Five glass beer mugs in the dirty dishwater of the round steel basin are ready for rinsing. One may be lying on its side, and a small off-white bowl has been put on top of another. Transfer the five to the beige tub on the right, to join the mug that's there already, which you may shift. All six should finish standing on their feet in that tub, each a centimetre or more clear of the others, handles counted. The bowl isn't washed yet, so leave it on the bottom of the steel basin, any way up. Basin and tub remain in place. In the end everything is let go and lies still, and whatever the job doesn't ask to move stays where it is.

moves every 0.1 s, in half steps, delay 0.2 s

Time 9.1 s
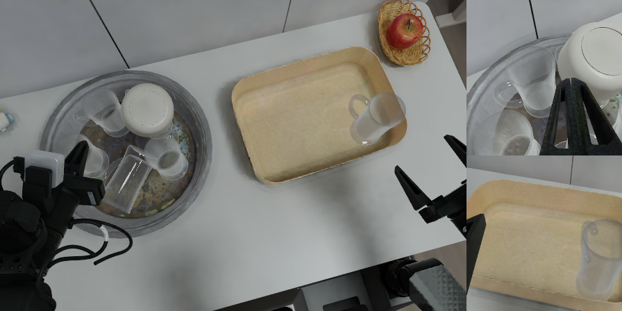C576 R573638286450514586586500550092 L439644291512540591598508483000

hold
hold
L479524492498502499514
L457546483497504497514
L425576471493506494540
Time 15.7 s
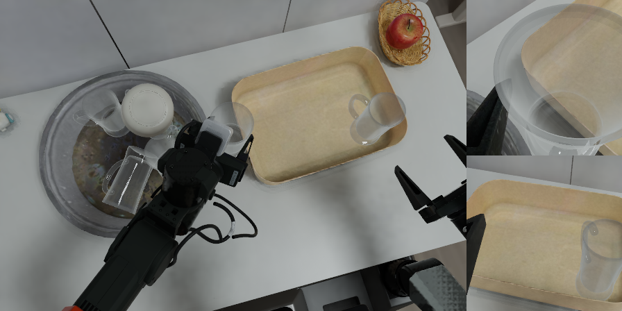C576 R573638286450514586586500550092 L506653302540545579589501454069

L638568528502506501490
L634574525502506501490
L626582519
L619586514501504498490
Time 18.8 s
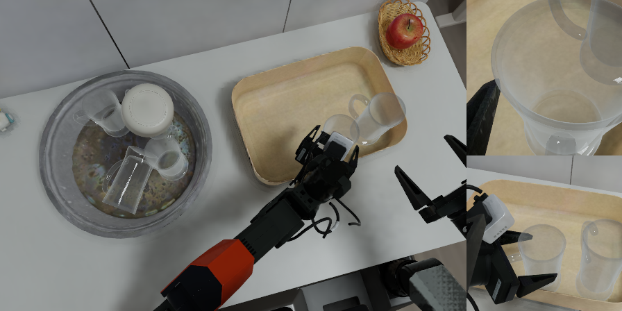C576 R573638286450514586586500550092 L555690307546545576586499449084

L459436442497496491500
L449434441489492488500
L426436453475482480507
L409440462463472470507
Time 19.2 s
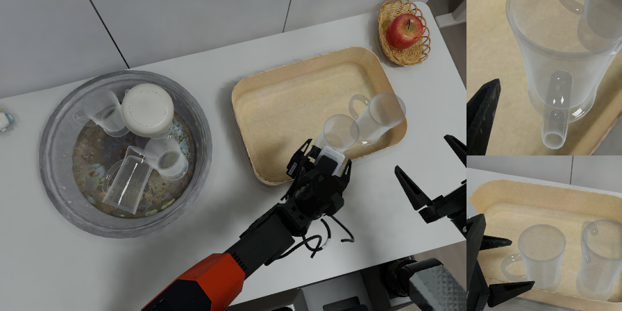C576 R573638286450514586586500550092 L548683297546546576587493451084

L401448477458468467505
L398454486458466467500
L399462489459462469500
L402466487459462469500
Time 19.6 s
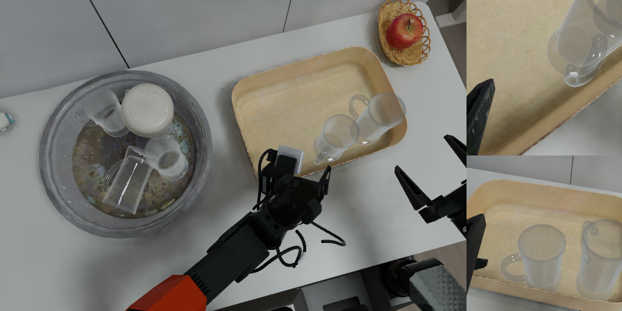C576 R573638286450514586586500550092 L533677291543558570590466473091

L407470489462460468500
L406470493464458468500
L409472492464456468500
L409472492465454471500
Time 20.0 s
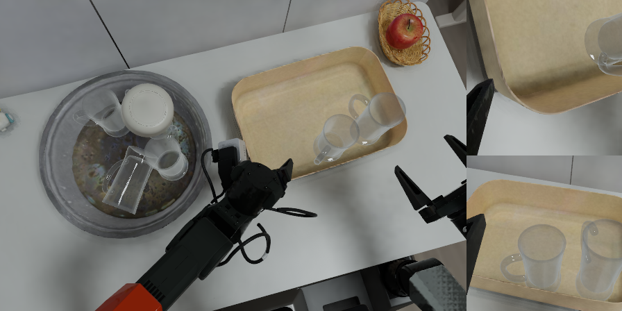C576 R573638286450514586586500550092 L515675288538570560582444513091

L411474490467454471500
L412476488467452471500
L412478488469450472500
L412480488468450474500
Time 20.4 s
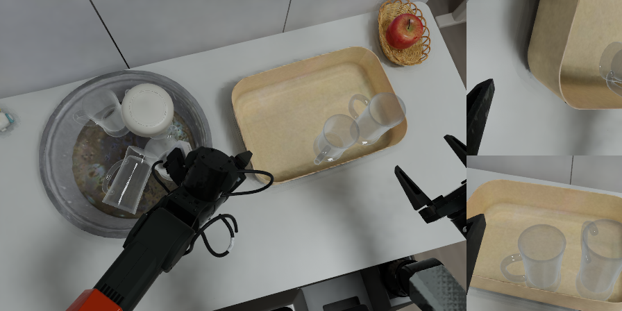C576 R573638286450514586586500550092 L496674286535580550555440558091

L412480488469450476500
L414482489469448476500
L416482488471446477500
L414484487473446479500
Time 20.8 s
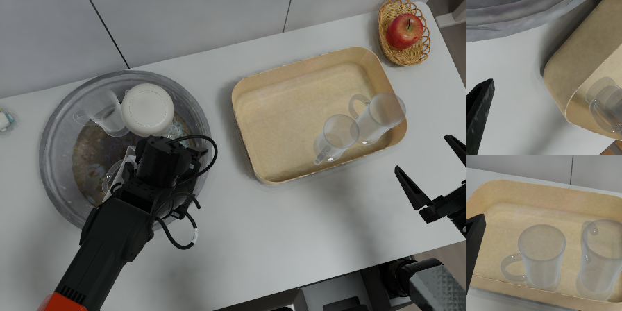C576 R573638286450514586586500550092 L480674283533585540519452586091

L417488486472446481500
L417490484472444481500
L420496487472444483500
L420504487470444483500
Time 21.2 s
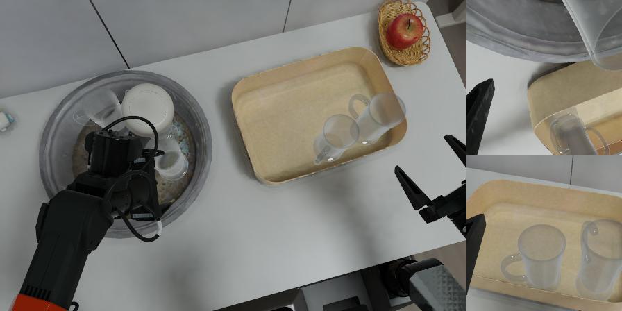C576 R573638286450514586586500550092 L464673280530589533478473594091

L424512488469442485500
L424520488467442486500
L428522489466444488500
L426526490467442490500
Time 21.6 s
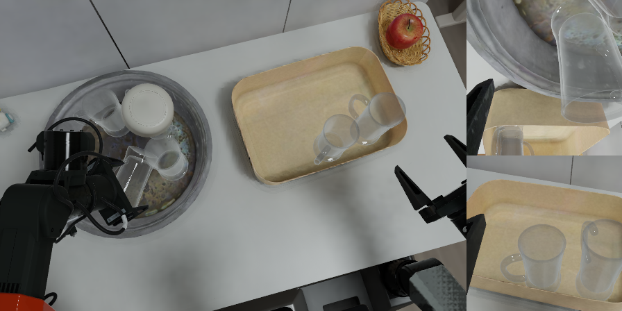C576 R573638286450514586586500550092 L450675277529592525440498580091

L435530495469448491500
L445532496471452491500
L463534504479464494500
L479534508485478495500
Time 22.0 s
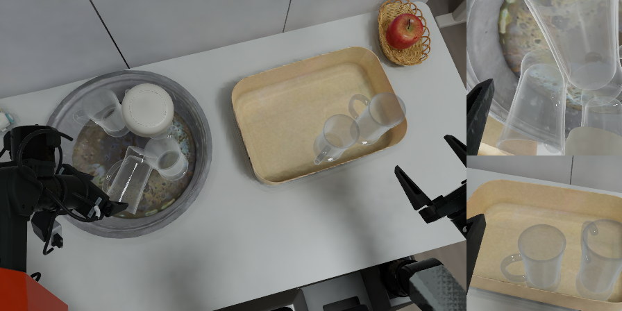C576 R573638286450514586586500550092 L437681275528595514415517550091

L492520506492490498500
L497508503
hold
hold
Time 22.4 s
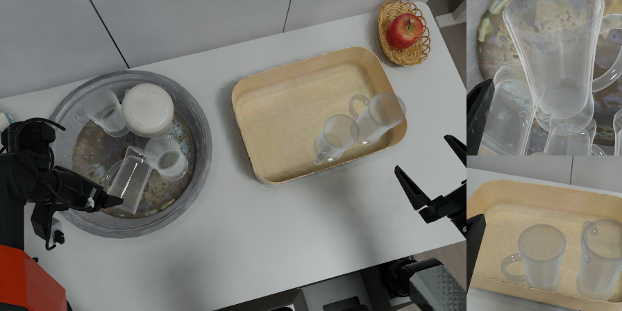C576 R573638286450514586586500550092 L435685276528595510412522541091

hold
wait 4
L511518505499496498500
L523538513497494495500
L533554516496494493500
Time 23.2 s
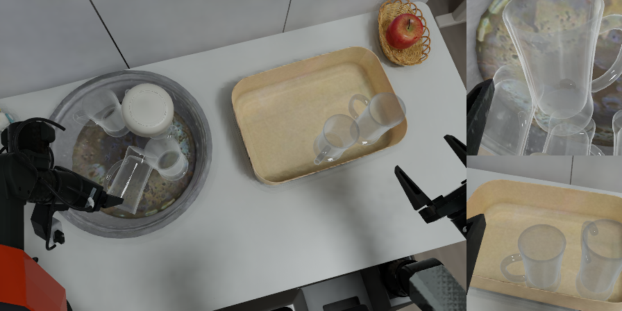C576 R573638286450514586586500550092 L435686277529595511410523538091

L538562520494494492500
L533556516493496494500
L527552514493498494500
L520540510495498494500
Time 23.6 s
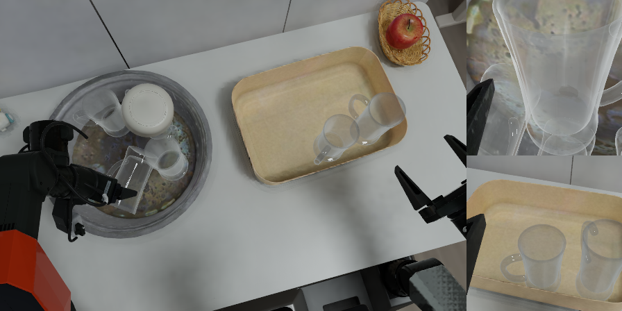C576 R573638286450514586586500550092 L441696281533594511410528533091

L517534507495498496500
L512520503
L508512500
L504506499500500500460
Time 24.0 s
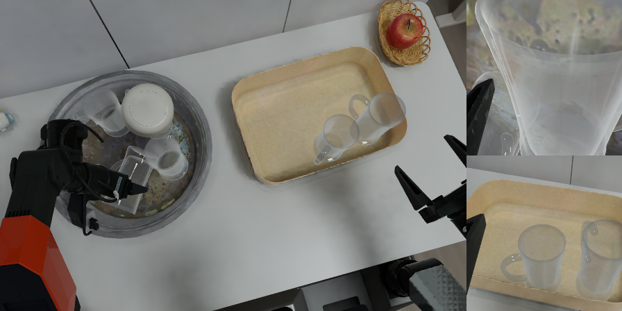C576 R573638286450514586586500550092 L443701283535593510410530531091

L504506499500500500460
L504504499500502500460
L502502501500502500460
L502502501500502500460
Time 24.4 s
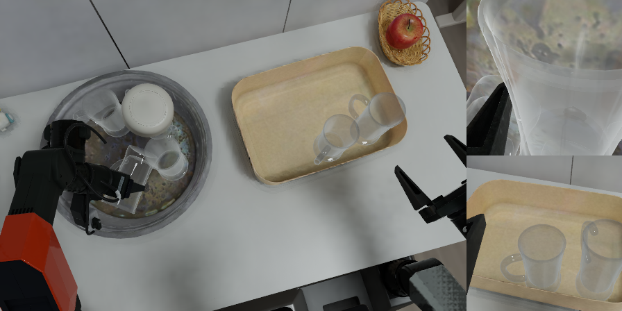C576 R573638286450514586586500550092 L444702283536593509410532530066

L502502499500500500460
L502492501
L502480501
L499466502502500501490
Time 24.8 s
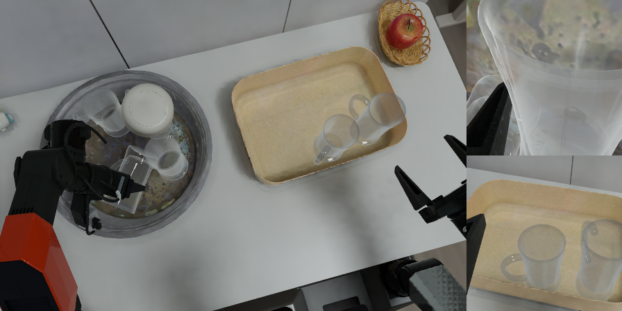C576 R573638286450514586586500550092 L444702283535593509410531530066

L496454507506500500490
L491444510513500498490
L487440509517500499490
L490454505513498498490
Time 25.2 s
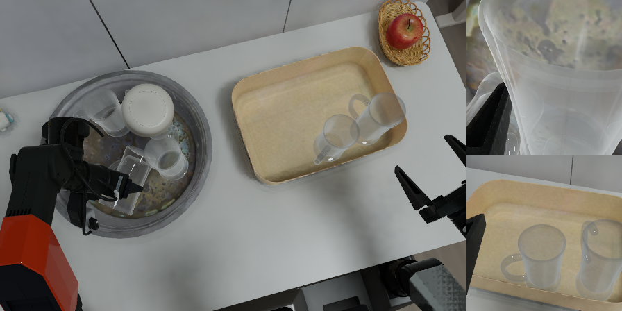C576 R573638286450514586586500550092 L443698282534594507410531530066

L494464505511498499490
L496478505509498498490
L499480504507498498490
L499480504507500498490
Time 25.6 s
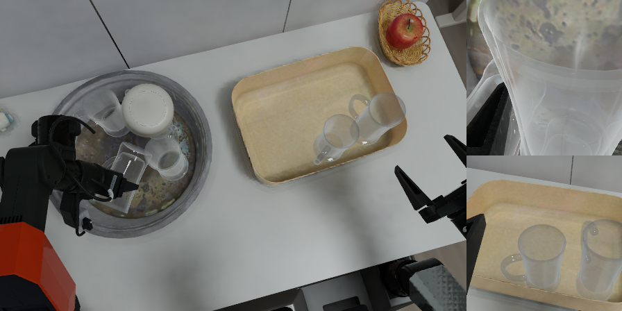C576 R573638286450514586586500550092 L442694282534593510410530531066

L497480503507500498490
L497484503506498500490
L499490502
L501496502
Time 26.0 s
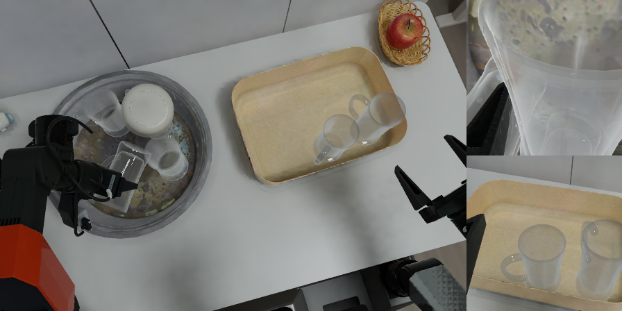C576 R573638286450514586586500550092 L442692282535593513410529532066

hold
hold
L487476496506500500490
L473450492512500502490
L467420486526508504490
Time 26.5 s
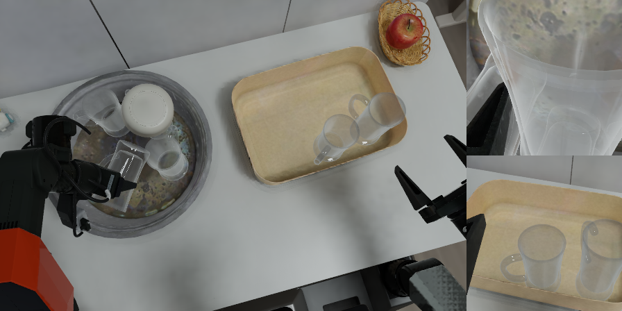C576 R573638286450514586586500550092 L441691282535593514410529532066

L469404486536516506490
L493412489539526509490
L515426498542536513490
L541444510541546516490
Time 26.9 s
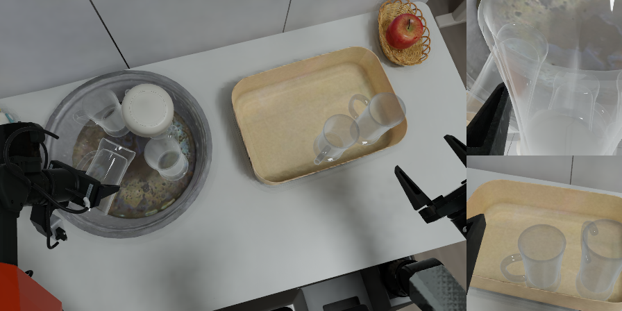C576 R573638286450514586586500550092 L436677280534590527413520544066

L555454518539550518490
L565464528538552520490
L569468533539550522490
L575472537539550522490
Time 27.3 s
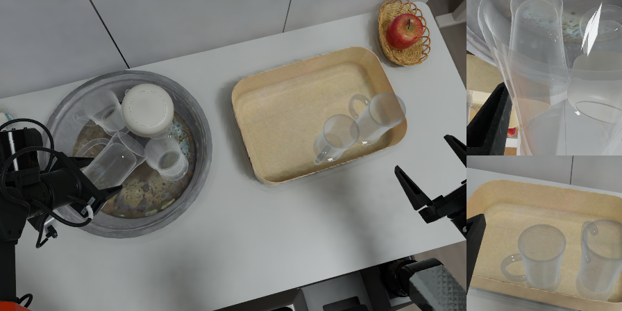C576 R573638286450514586586500550092 L444667282535585539431494573066

L579474536539550524490
L580480540538550526490
L583484543539550524490
L586494548539548524490
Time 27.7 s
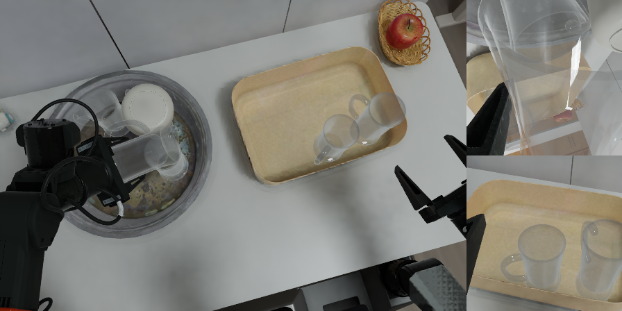C576 R573638286450514586586500550092 L459661290537578550470460586066

L585504552538546526490
L588514553538546528490
L590518554538544528490
L590522556538542528490
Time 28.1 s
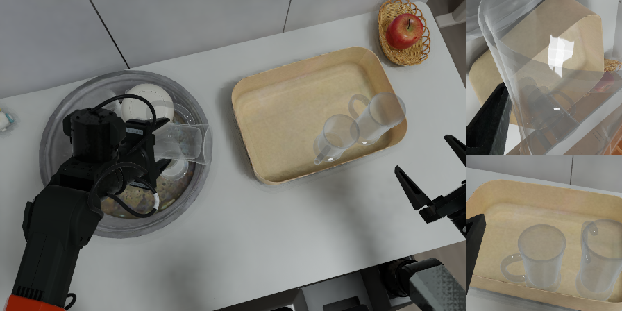C576 R573638286450514586586500550092 L473659298541571557504436577066

L590524556540542528490
L589526558541540529490
L592526556543538530490
L592528556543536530490
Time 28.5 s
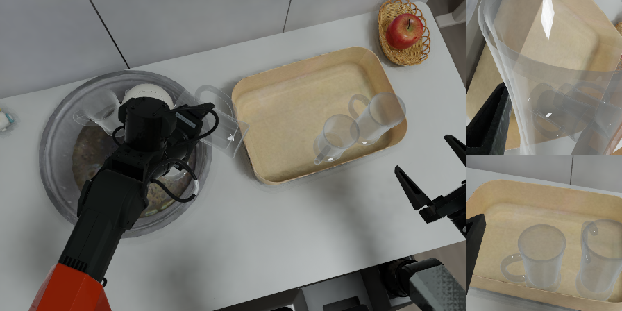C576 R573638286450514586586500550092 L491662309546562563544422545066

L590528554545536530490
L588528553547534531490
L587530553548530529490
L585532550550528529490
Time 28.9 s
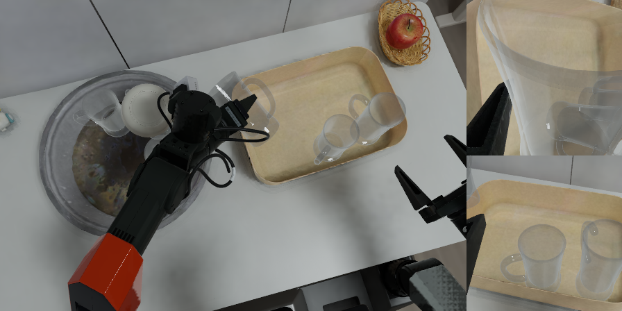C576 R573638286450514586586500550092 L506667318550554567567426509066

L582534547549528531490
L581536543549526531490
L579534542552524528490
L575538537550520527490
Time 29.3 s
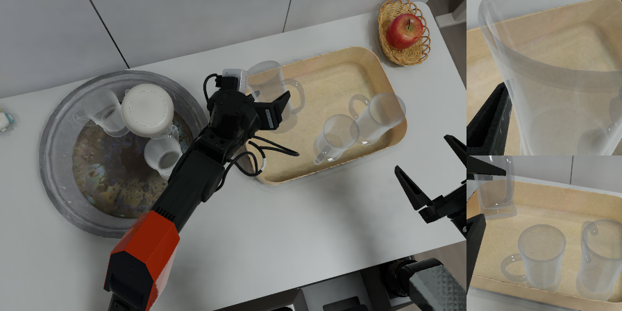C576 R573638286450514586586500550092 L522673327555543572580448470066

L568540531548518527490
L558538521542514521490
L547534516533510516490
L536532511525508514490
